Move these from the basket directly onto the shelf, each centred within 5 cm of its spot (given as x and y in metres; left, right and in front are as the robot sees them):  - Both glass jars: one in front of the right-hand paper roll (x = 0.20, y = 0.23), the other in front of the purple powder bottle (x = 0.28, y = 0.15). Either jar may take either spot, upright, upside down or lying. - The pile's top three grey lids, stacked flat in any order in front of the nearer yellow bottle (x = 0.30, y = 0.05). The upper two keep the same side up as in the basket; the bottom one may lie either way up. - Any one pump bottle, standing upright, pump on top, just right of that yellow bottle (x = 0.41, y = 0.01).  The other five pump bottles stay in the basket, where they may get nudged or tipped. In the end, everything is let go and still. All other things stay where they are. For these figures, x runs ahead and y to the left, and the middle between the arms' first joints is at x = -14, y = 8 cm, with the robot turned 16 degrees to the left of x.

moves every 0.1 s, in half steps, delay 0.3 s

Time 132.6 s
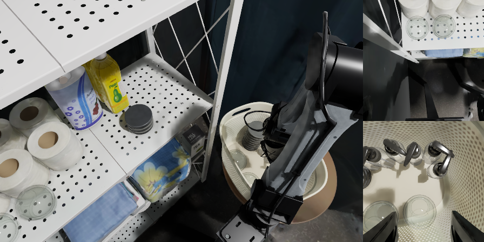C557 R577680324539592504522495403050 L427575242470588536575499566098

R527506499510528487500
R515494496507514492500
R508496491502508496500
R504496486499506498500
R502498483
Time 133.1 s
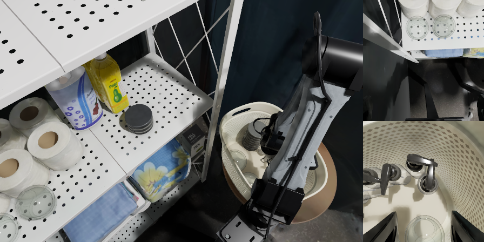C557 R584688322548588497495500400050 L427575242470588536575499566098

R501498482494504499500
R501498482494504499500
R501498482494502499500
R501500482496502501500
R501500482494502502500
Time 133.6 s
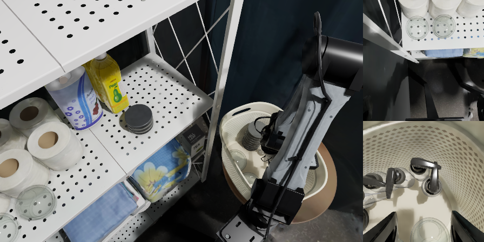C557 R584688323549587499493502400050 L427575242470588536575499566098

R499500480494502502500
R497500480493502501500
R497500480493502501500
R498500481493502501500
R504524476492504493500
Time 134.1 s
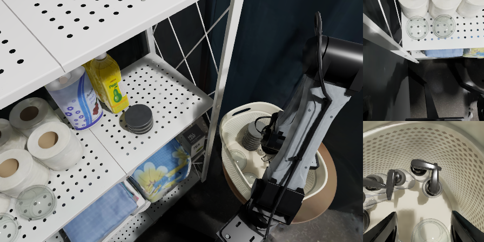C557 R585687323550587499492503400050 L427575242470588536575499566098

R510548474492508483500
R519576469491510476500
R527582479495510468500
R537564491501508466500
R542546498501504466500
R540526502502502470500
R534520498501502476500
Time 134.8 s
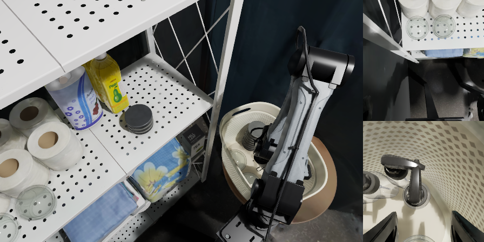C557 R587702318557581491488497401050 L427575242470588536575499566098

R523508494499502483500
R515498490497500490500
R508492488495500494500
R506494485492500496500
R504496482492500499500
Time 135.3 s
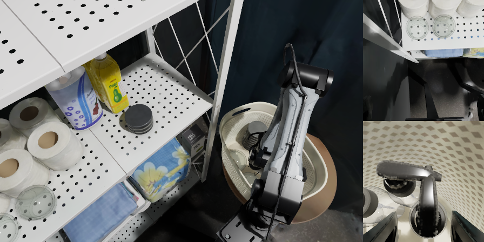C557 R592709320568573493486504401050 L427575242470588536575499566098

R502498480490500500500
R502498480490500500500
R501498479490500500500
R499498480490500500500
R499498480490500500500
R499498480490500500500
R499498480490500500500
R499498480490500500500
R500498477490500500500
R500498474493500501500
R498500478493500501494
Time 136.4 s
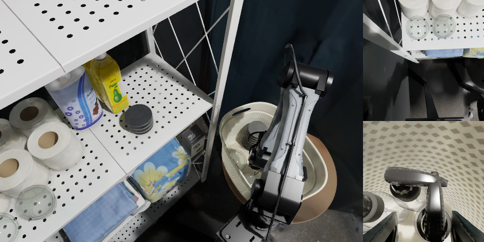C557 R593709321570571494487505401050 L427575242470588536575499566098

R498500484496500501494
R498500491497500500488
R498500494498500501488
R498500494498500501488
R498500494498500501488
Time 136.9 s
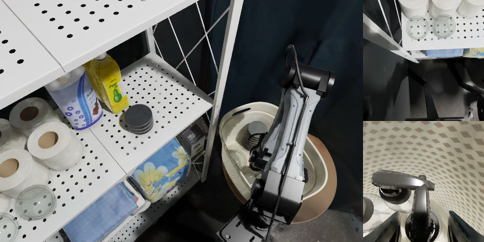C557 R593709319570571492486502401043 L427575242470588536575499566098

R498500494498500501488
R498500494498500501488
R498500494498500501488
R498500494498500501494
R499500496498500501494
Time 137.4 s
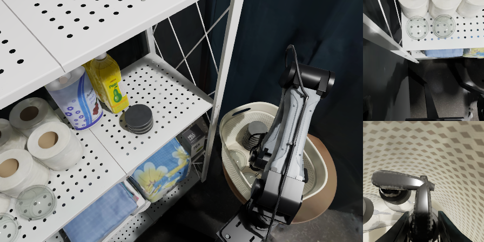C557 R593709319570571492486502401026 L427575242470588536575499566098

R490478503501500504494
R482454509503498510504
R474414528502488516500
R469386555505478519500
R464370574503464520500
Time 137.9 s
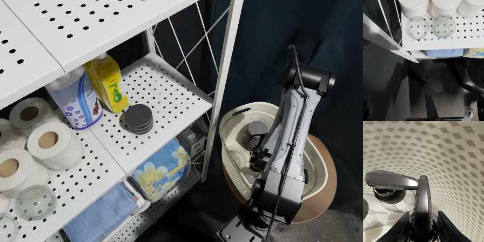C557 R592707316569572490486499401025 L427575242470588536575499566098

R456368570496454524500
R445372553486446524500
R433376541479440522500
R417384527475434517500
R408390519474430513500
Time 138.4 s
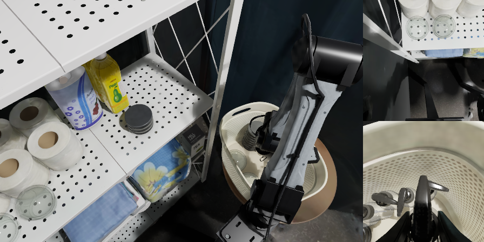C557 R588681327564576503502503400025 L427575242470588536575499566098

R401398504476430509500
R399402498478430505500
R396406498483432501500
R396406504489432499500
R392406509495434497500
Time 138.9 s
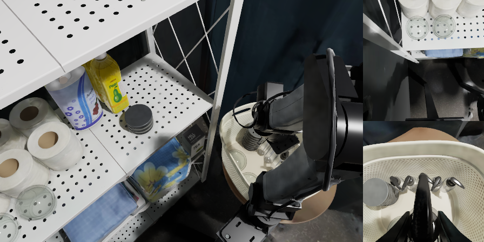C557 R573655336556579526542500409025 L427575242470588536575499566098

R392404512502434496500
R390408513506436495500
R393408513511438494500
R392410519513440494500
R391410523519442495500
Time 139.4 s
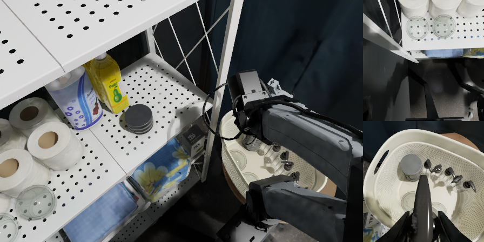C557 R552638337541578547578496438026 L427575242470588536575499566098

R388412530522442498500
R384414533526440500500
R381418543528440506500
R370422552530436509500
R360428562530434515500
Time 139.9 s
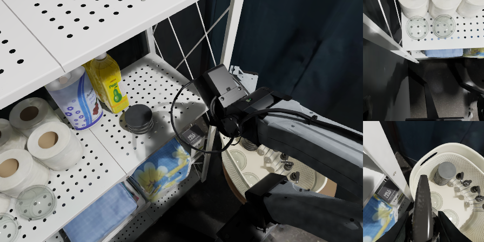C557 R530626338521574563597493475026 L427575242470588536575499566098

R347434568528430519500
R336436576526426523500
R327434581523422525500
R322434587518420526500
R321432590515420526500
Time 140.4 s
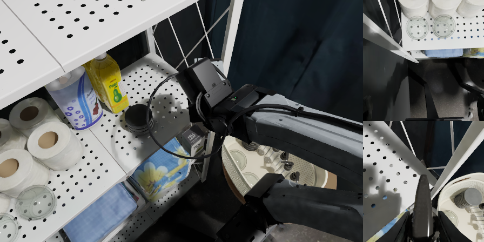C557 R512622345498570572599491511026 L427575242470588536575499566098

R326436592507422522500
R332442587502424519500
R343450578500430516500
R358462566497434510500
R393482539496448508500
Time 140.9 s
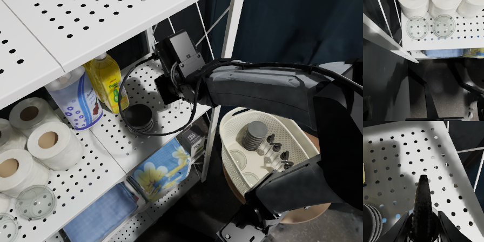C557 R486623360468572561586496550026 L427575242470588536575499566098

R422494521498460507500
R451500506500474510500
R461502505501482512500
R470502504500488510500
R473500501500490510500
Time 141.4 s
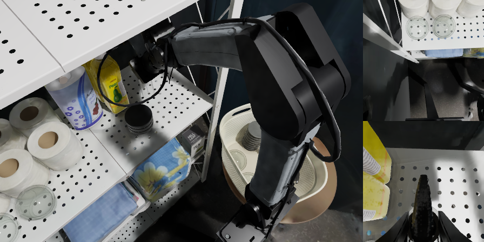C557 R467624371453575547569498573026 L427575242470588536575499566098

R478500497498490507500
R479500496498492507500
R479500496498492507500
R479500496498492507500
R479500496498492507500
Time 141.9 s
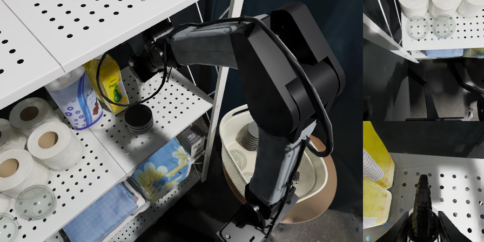C557 R465624372450573546567498575026 L427575242470588536575499566098

R479500496498492507500
R481500495498492507500
R481500495498492507500
R483500495497494505500
R483500495497494505500
R485500494497494505500
R485500494497494505500
R485500494497494505500
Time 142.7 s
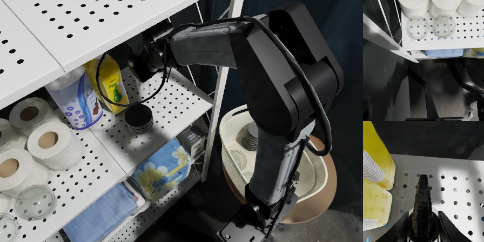C557 R465624373449572546566498575026 L427575242470588536575499566098

R485500494497494505500
R485500494497494505500
R485500494497494505500
R485502494497494505500
R486500496495494504500
R491500495495496504500
R492500493
R495500494
R495500494
R495500494
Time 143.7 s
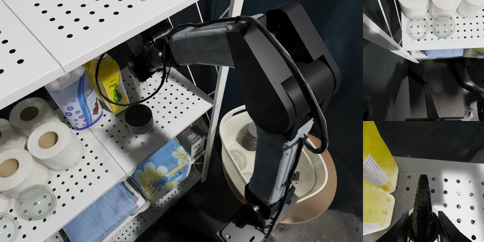C557 R464624373447572545565500576026 L427575242470588536575499566098

R495500494
R495500494
R495500494
R498500494
R499500496
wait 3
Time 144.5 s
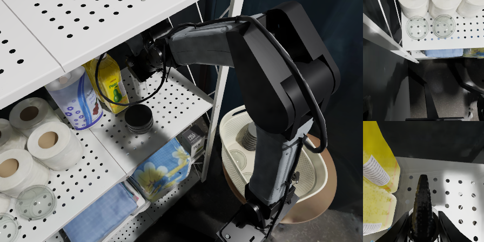C557 R463624372446571544564501577026 L427575242470588536575499566098

R502500499499500498534
R502500499499500498534
R503498500502502499521
R499484508507502502500
R496474514509502505500
R497472515511502504500
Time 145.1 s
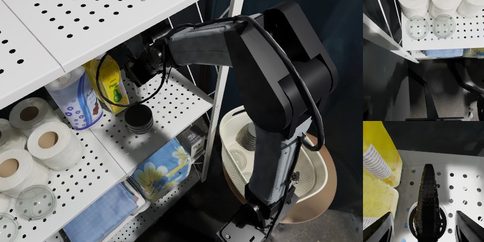C557 R464627371447574541563503577058 L427575242470588536575499566098

R513468500512502506500
R530462486512502506500
R559458461513504507500
R578438451517506509500
R595444446522516508500
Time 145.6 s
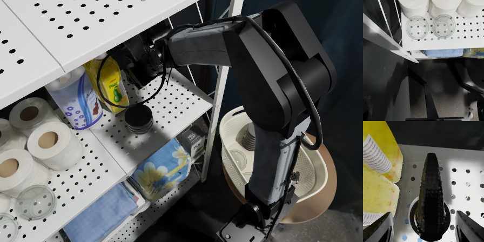C557 R465629369448576539563504577059 L427575242470588536575499566098

R598460443522524505500
R605490440517534502500
R612506445514542499500
R616510454512548499500
R620512461510550497500
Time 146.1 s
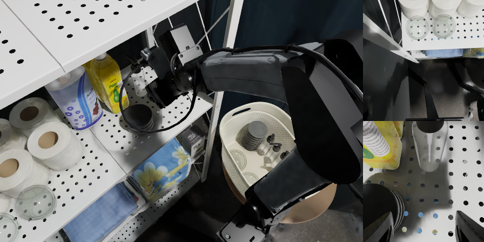C557 R482629352451577540567504574059 L427575242470588536575499566098

R625520465505552496500
R630532461499552496500
R634546463492550493539
R634554466485548494539
R634562476478546495521
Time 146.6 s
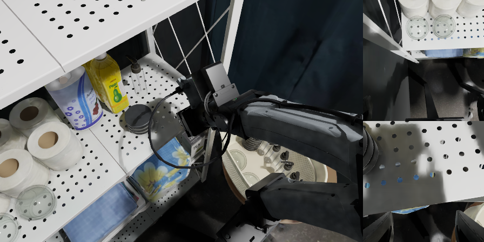C557 R505637338465581548584504555059 L427575242470588536575499566098

R629568482472542497500
R620576487470536501500
R609582490468530505500
R600588497472528510500
R594584512479526509500
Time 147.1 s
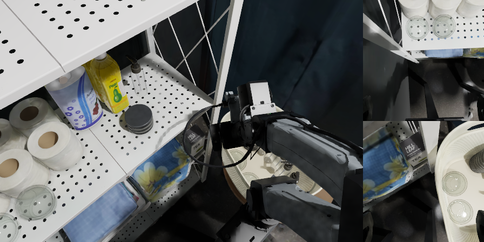C557 R533650332485590540598508519097 L427575242470588536575499566098

R591582535487526510500
R593588544491528507500
R586602534489530509500
R578612518487532510500
R565614505486534511500
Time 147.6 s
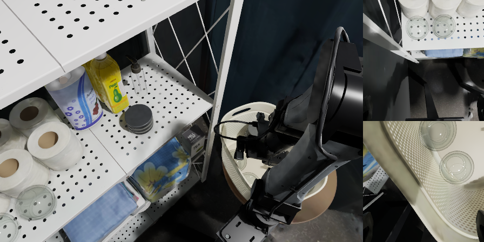C557 R551673324480598510597521485097 L427575242470588536575499566098

R556614499486534511500
R546592500489528509500
R537574501492524506500
R525536503498516501500
R515512503502508499500
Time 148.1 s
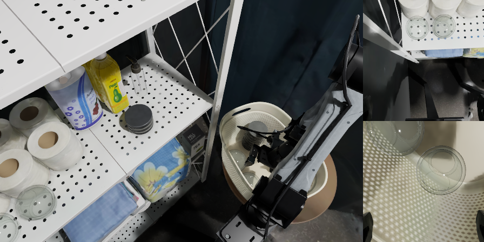C557 R563697324469595499587528458097 L427575242470588536575499566098

R507498502
R507496502
R507496502
R508496501
R507496499
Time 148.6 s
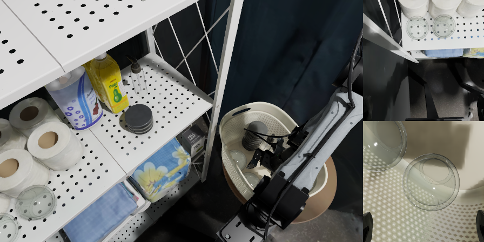C557 R566705324466594500582530451097 L427575242470588536575499566098

R507496499
R508496501
R507496499
R507496499
R507496499
R507496499
R505526496501496494500
R499554493501490494500
R487580490500488497500
R480590491502486499500
R484578500506490498500
R487564510508494497500
R490546513506496495500
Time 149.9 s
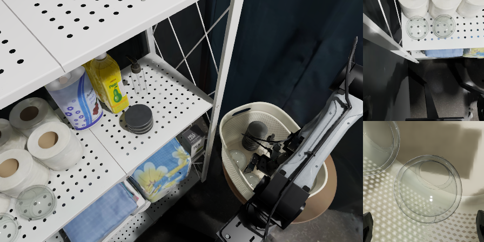C557 R564713322464593499582530451097 L427575242470588536575499566098

R492538512505496496500
R495522509
R497512505
R500504503
R501502504
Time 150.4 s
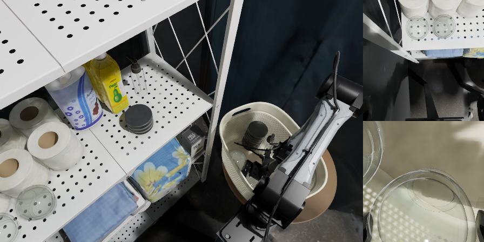C557 R561725322465594499583531454097 L427575242470588536575499566098

hold
hold
hold
hold
hold
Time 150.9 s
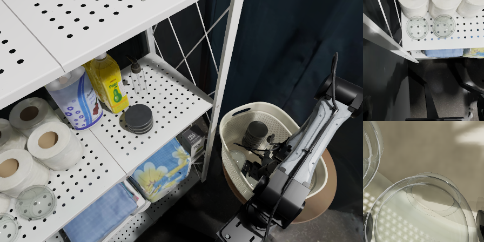C557 R562726322465594500583531454097 L427575242470588536575499566098

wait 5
R499500498500500500494
R499500498500500500494
R499500498500500500488
R499500498500500500488
R499500498499500498488
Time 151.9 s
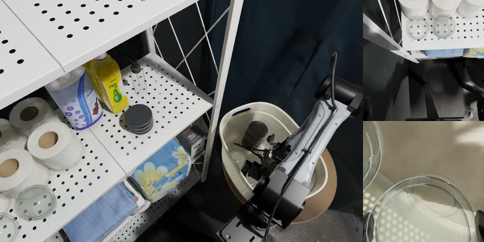C557 R561726323466594500584531455093 L427575242470588536575499566098

R499500498499500498494
R500500497499500498494
R507476502499500498494
R515452509500500497504
R518406516503498495500
